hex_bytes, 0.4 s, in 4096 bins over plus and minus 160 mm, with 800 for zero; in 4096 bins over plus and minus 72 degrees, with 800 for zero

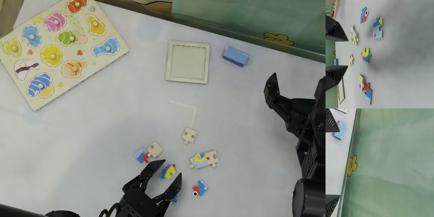R 300 876 245, 7 59 80, 100 0 -9, 103. L 15 978 35, 51 60 61, -77 1 64, 44. Camera 1033, 0 98 19, 100 0 0

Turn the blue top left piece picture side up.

8008008008008008000007FE80480081E7FC4329E2
